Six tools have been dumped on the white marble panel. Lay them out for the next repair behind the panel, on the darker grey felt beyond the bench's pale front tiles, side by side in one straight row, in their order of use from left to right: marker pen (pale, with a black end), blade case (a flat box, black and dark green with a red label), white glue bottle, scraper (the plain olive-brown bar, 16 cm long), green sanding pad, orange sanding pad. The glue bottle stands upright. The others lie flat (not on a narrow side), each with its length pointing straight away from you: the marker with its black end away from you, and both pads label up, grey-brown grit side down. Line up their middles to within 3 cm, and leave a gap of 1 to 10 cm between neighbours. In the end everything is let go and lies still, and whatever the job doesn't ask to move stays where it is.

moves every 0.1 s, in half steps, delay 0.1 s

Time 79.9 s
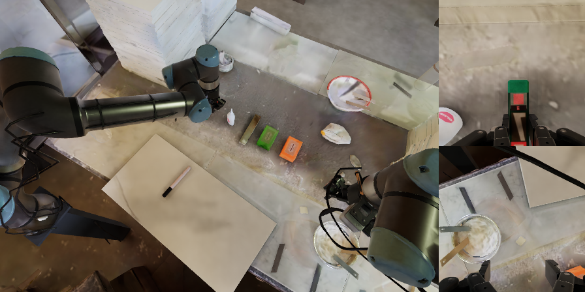C566 R581663277500600500435500576072 L491723394500600500413500549027

L500522500
L500518500
L500512498500500500518
L500510498500500500518
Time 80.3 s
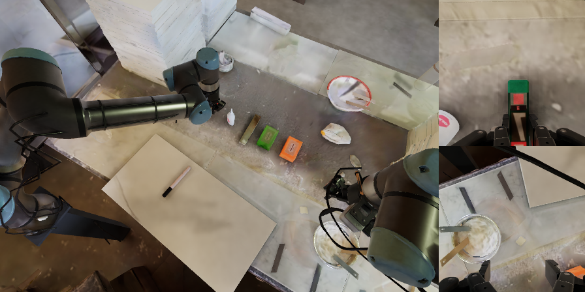C566 R581663277500600500435500576072 L491726394500600500413500549027

L500506498500500500518
L500504498500500500518
L500502500500500500518
L500502500500500500506
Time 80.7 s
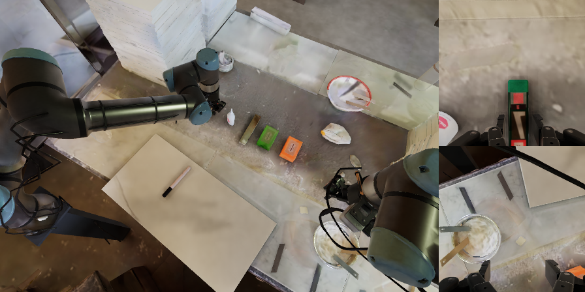C566 R581663277500600500435500576072 L491726394500600500413500549041

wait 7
L500488500
L500476500
L500464500
L502452500
L502456500
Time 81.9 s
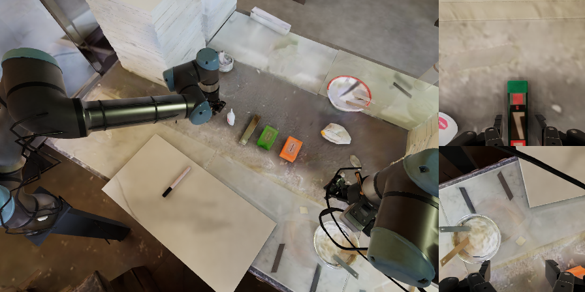C566 R581663277500600500435500576072 L491726394500600500413500549044

L502468500
L502478500
L502484500
L502488500
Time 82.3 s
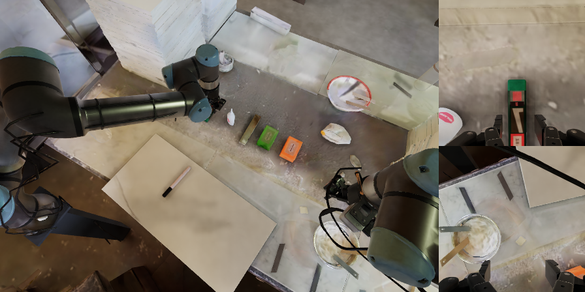C566 R581663277500600500435500576072 L491722394500600500413500549044

L502490500
L502494500
hold
hold
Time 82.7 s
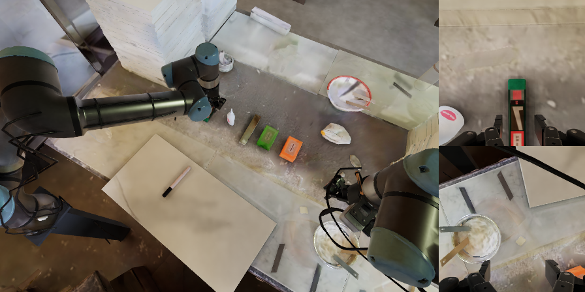C566 R581663277500600500435500576072 L491721394500600500413500549044

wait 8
L499500488
L501494452
L500484400500504502500
L494468339500508500500
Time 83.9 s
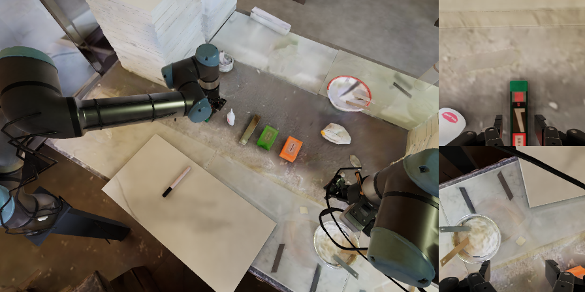C566 R581663277500600500435500576072 L491721392500600500413500549044

L481458283500510500500
L458454237500514500500
L461464285500510500500
L437466270502512500500
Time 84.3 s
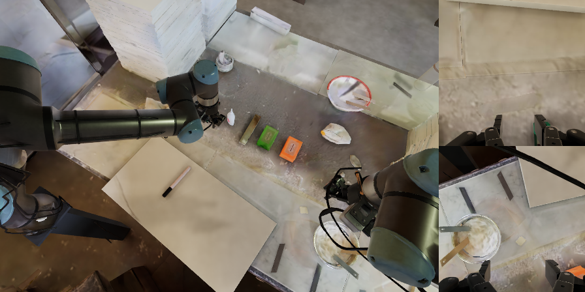C566 R581663277500600500435500576072 L490717369500600500415500552044

L414472265502512500500
L425480314502510500500
L403484307502512498500
L388490314500512498500
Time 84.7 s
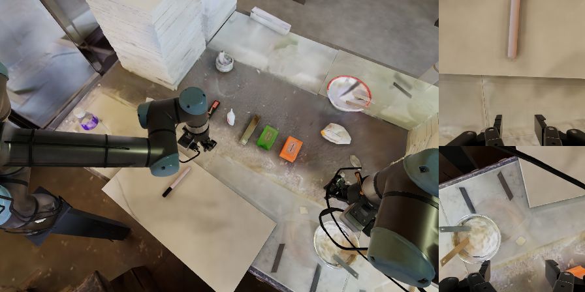C566 R581663277500600500435500576072 L481714342500600501417500556044

L377496319500512498500
L380500341500510500500
L401502379500508500500
L431502421
